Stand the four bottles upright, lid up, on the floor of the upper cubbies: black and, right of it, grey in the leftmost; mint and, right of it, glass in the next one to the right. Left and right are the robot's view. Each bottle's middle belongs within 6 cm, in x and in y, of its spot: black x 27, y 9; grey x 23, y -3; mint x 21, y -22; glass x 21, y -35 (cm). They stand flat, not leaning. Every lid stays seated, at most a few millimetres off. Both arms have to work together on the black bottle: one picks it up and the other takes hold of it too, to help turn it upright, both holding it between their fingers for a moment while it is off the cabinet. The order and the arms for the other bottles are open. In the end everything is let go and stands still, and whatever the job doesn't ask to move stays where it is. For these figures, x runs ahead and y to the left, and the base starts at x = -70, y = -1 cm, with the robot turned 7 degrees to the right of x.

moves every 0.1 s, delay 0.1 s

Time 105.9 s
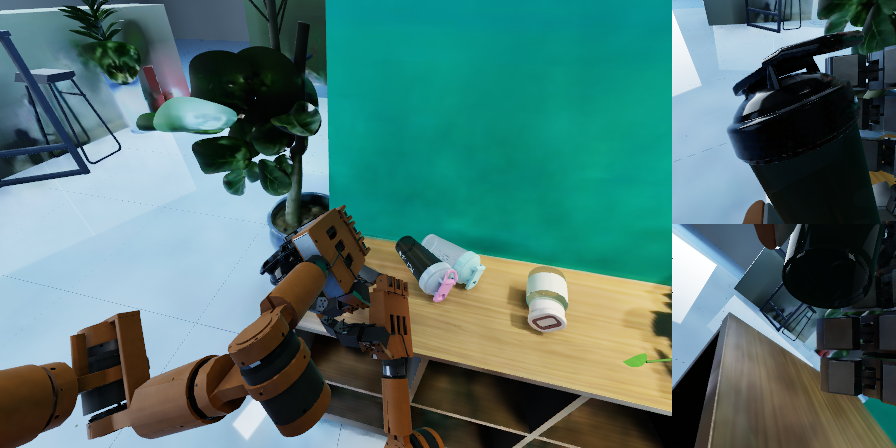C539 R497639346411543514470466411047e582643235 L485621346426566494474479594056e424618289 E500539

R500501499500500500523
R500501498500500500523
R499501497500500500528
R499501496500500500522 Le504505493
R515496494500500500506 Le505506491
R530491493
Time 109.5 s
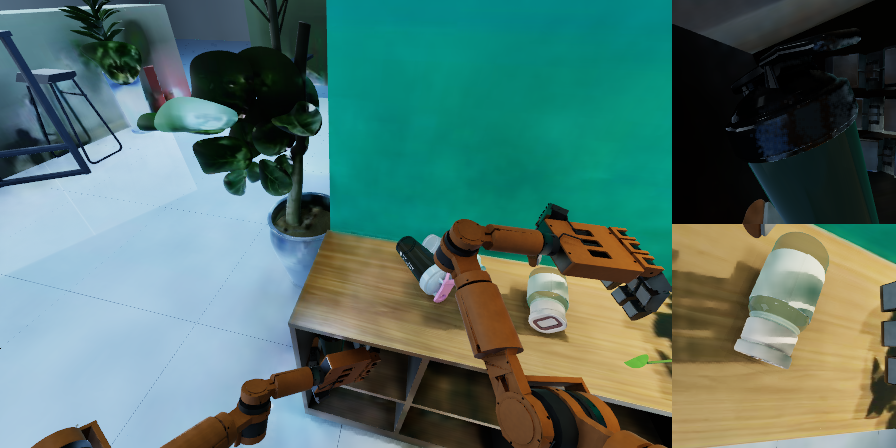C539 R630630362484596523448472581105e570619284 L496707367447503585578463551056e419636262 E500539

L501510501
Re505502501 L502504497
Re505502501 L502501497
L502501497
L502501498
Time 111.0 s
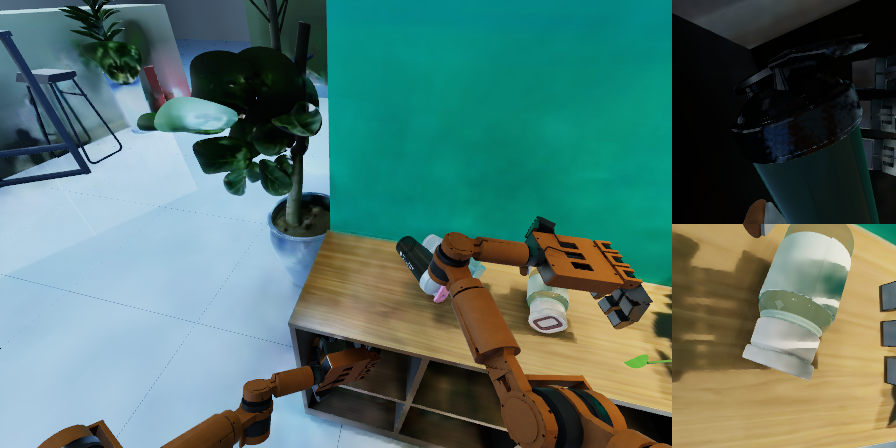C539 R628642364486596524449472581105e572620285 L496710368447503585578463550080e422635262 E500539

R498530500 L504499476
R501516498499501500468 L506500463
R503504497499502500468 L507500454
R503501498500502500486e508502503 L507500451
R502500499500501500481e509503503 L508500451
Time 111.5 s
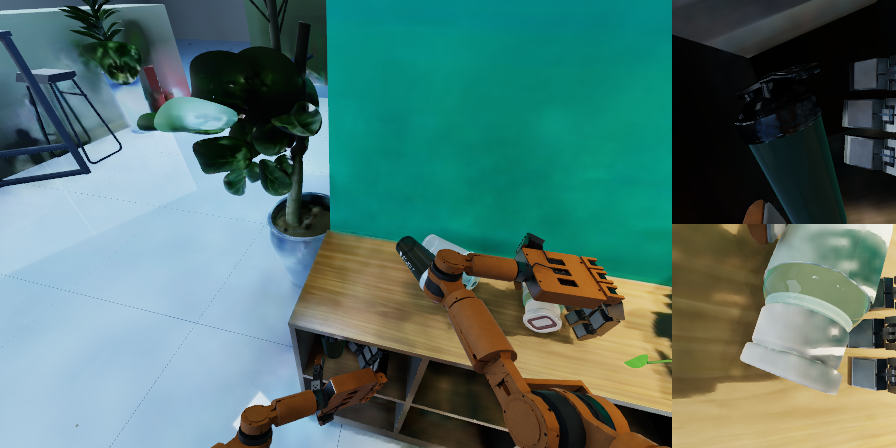C539 R628652363486596523450473582066e573621284 L499708351447503585578463550081e416640250 E500539

R499490497499499499500 L508500450
R497479496499498498500 L507501449
R492475491498493495500 L483498460500503499500
R487476485496488492500 L460495471501507498500
R485481483496487491500 L444495488501508500500
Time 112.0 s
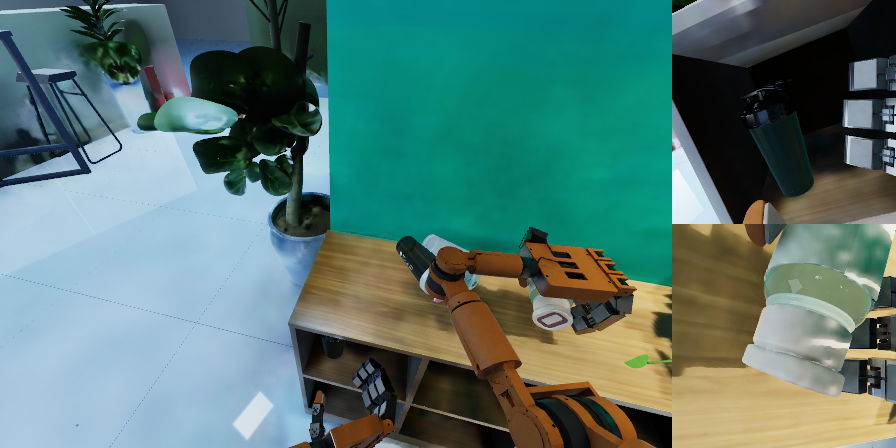C539 R627644359490598518444479580056e575625281 L497707328450503587580462547081e406642233 E500539

R485488483496489492500 L439495502500509500500e439495498
R492495490498494496500e509512485 L437495504500510500500e443490499
R498500498e512506499 L437491504500510501500
L441491500499509501500
L443488500499509501500
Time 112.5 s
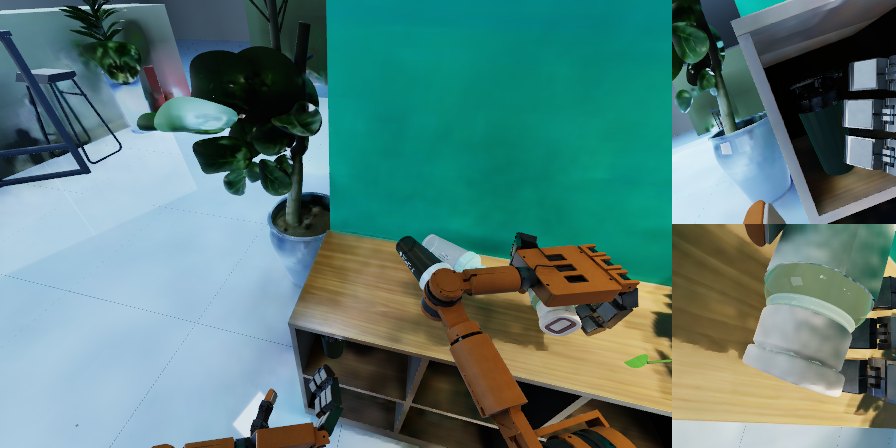C539 R622640354496599512432488572056e576632270 L466703327466503594586461533081e375638232 E500539

L454489500499507502500
L465491499500505502500e474486499
Re508502503 L481494500e489494497
Re508502503 L494500499
hold
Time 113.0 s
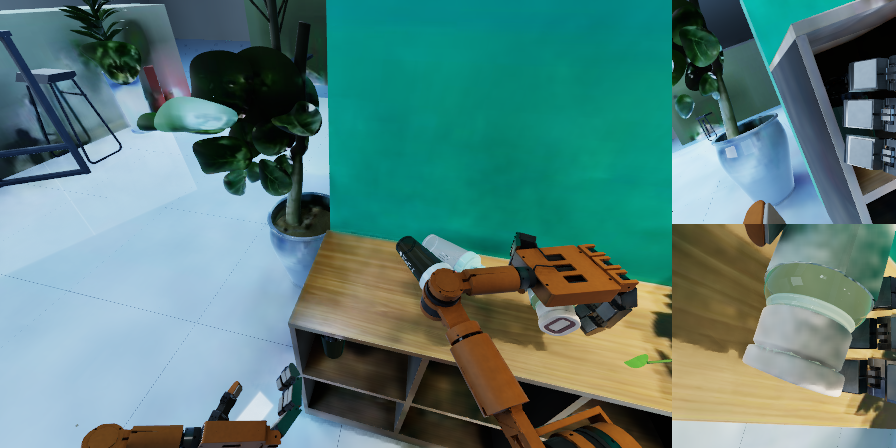C539 R622640354496599513432488572056e577632271 L447699328474502597590464525081e358630234 E500539

hold
hold
hold
hold
hold
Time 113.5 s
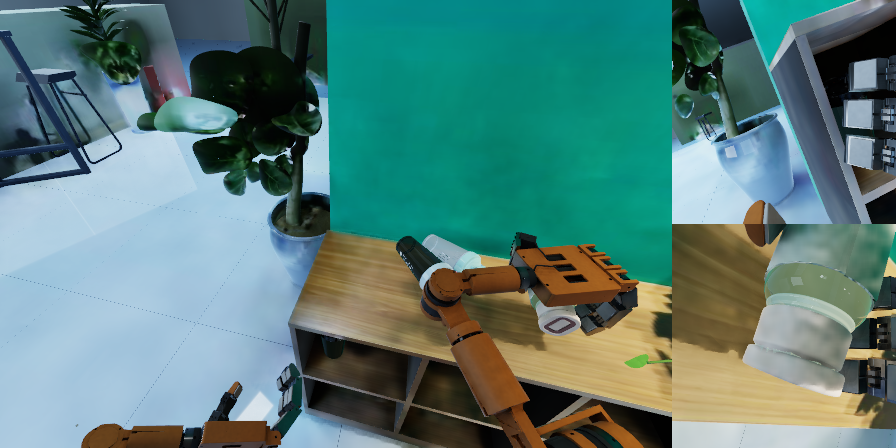C539 R622640354496599513432488572056e578632271 L447699328474502597590463525081e358630234 E500539

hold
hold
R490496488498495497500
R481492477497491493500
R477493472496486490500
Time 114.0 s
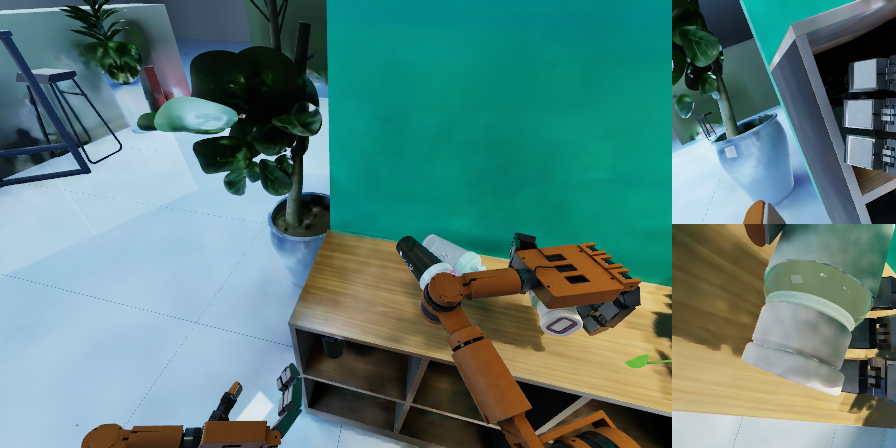C539 R620638351499599512429491569055e578634266 L447699328474502597590463525081e358630234 E500539

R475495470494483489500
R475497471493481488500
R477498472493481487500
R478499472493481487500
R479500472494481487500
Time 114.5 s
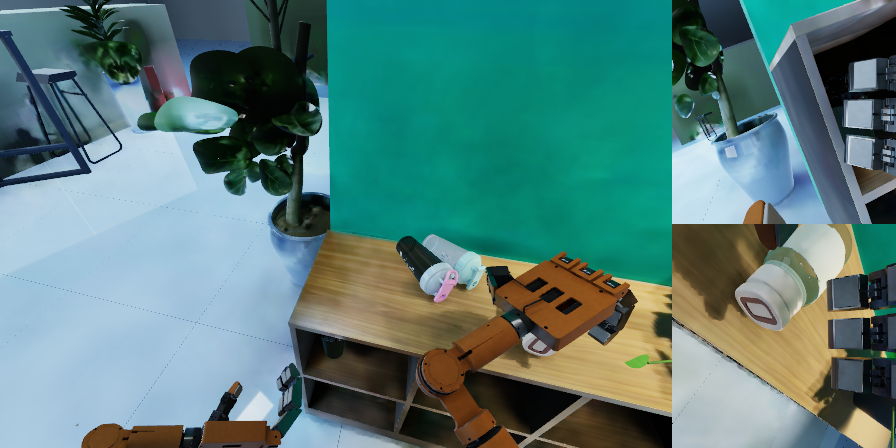C539 R606635336518598504411515542055e584642240 L447699328474502597590463525081e358630234 E500539

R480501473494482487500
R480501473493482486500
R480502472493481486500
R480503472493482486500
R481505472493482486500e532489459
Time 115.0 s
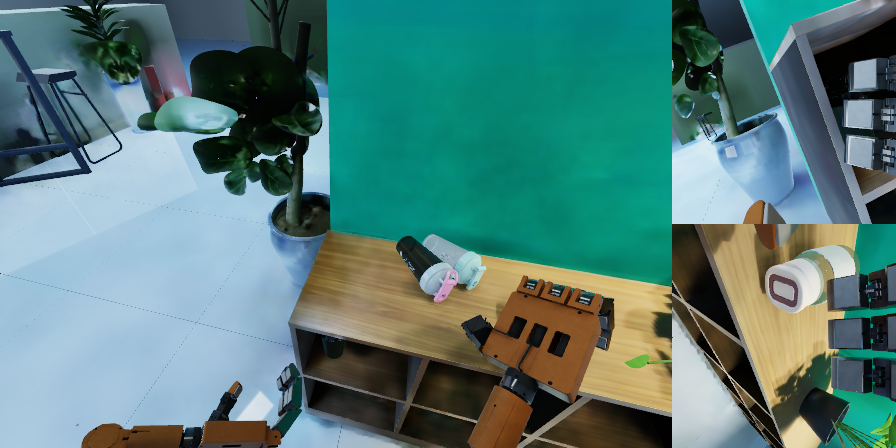C539 R595635322541591503409541507055e601643217 L447699328474502597590463525081e358630234 E500539

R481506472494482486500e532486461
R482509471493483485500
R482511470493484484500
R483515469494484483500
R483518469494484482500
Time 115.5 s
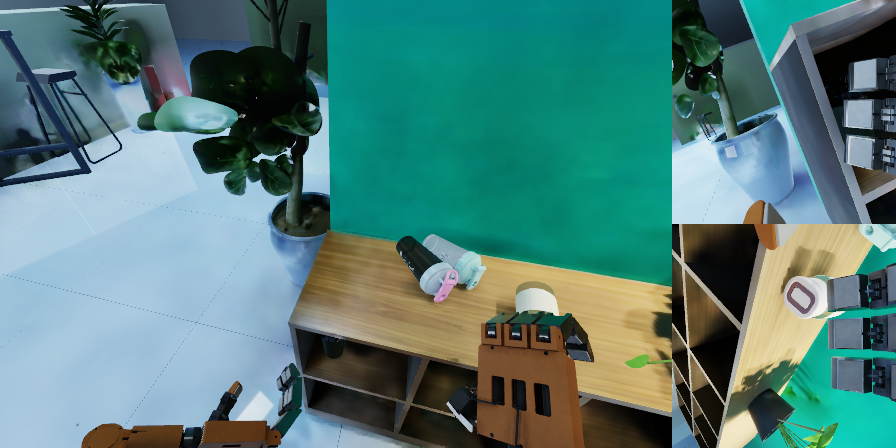C539 R585639306563577509427563474055e618636200 L447699328474502597590463525081e358630234 E500539

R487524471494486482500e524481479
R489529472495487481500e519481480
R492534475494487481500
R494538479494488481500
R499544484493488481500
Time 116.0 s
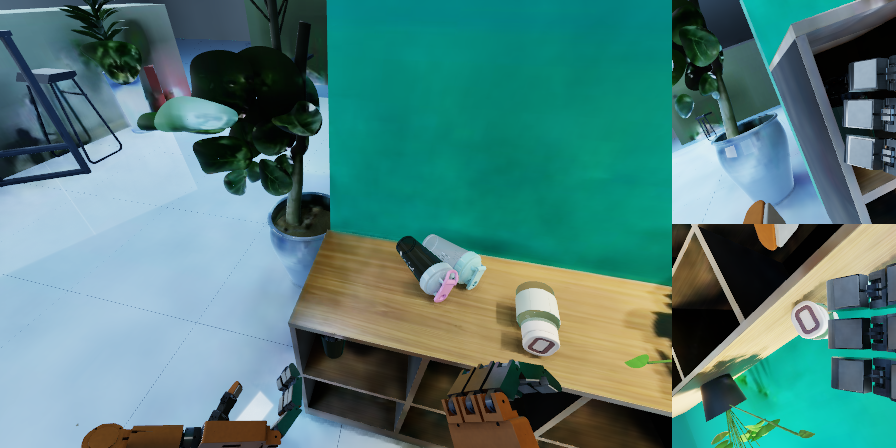C539 R579654292582553521461579452055e632627192 L447699328474502597590463525081e358630234 E500539

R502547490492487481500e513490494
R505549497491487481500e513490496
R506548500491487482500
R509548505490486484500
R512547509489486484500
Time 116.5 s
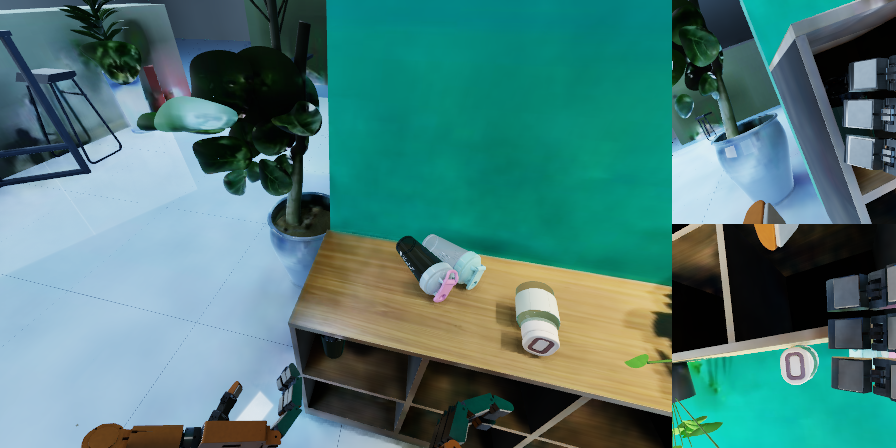C539 R580679289589529536502576434055e640623193 L447699328474502597590463525081e358630234 E500539

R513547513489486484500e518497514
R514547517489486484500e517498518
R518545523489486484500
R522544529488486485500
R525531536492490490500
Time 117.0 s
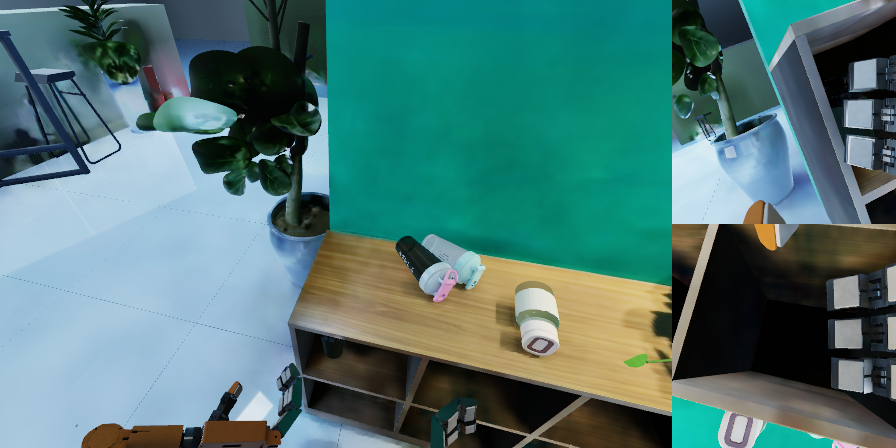C539 R587705297583515554539554425055e651622206 L447699328474502597590463525081e358630234 E500539

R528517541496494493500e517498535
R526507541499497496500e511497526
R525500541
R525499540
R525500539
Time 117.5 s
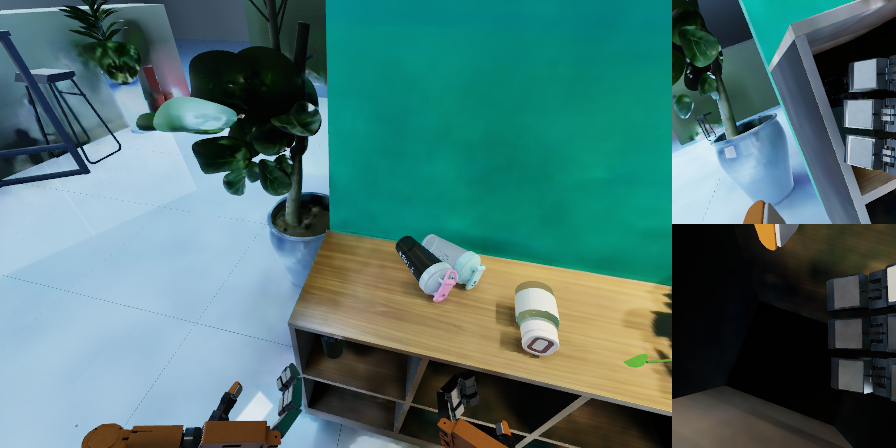C539 R601712317579512560549546426055e660621224 L447699328474502597590463525081e358630234 E500539

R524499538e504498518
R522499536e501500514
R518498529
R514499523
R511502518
